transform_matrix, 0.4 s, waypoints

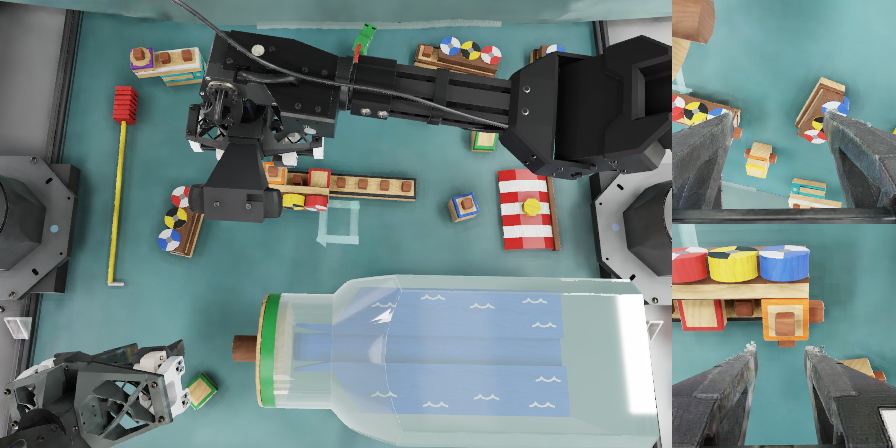R 81 87 104, -3 -3 -100, 6 100 -3, 25. L -161 190 175, 34 -19 -92, -8 97 -23, 49. Camera -126 4 667, 21 -1 -98, 1 -100 1
right matrix: -0.998 0.061 -0.032 0.081 0.062 0.998 -0.028 0.087 0.030 -0.030 -0.999 0.104; gripper: 0.025
left matrix: -0.938 -0.076 0.338 -0.161 -0.147 0.970 -0.191 0.190 -0.313 -0.229 -0.922 0.175; gripper: 0.049

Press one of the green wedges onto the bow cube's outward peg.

right matrix: -0.998 0.062 -0.029 0.081 0.062 0.998 -0.019 0.088 0.028 -0.020 -0.999 0.108
left matrix: -0.710 0.607 0.356 -0.242 0.510 0.793 -0.334 0.205 -0.485 -0.056 -0.873 0.096
